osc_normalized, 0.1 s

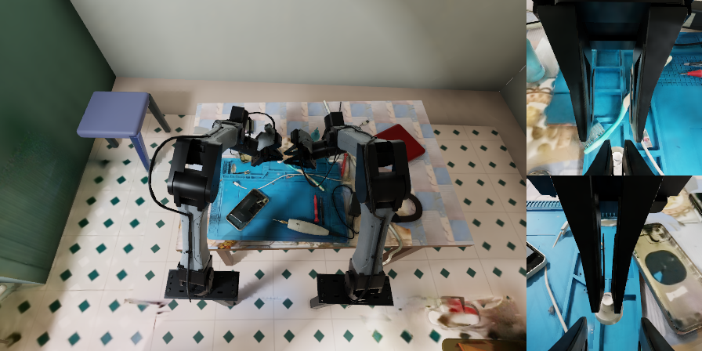R 403 -28 78, 1 89 -46, 100 -1 0, 32. L 401 2 85, -1 -86 -51, -100 0 1, 9. Camera -92 36 865, 47 2 -88, 3 -100 -1

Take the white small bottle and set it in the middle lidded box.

[0.000, 0.000, 0.000, 0.000, 0.000, 0.000, 0.33, 0.000, 0.000, 0.000, 0.000, 0.000, 0.000, 1.00]
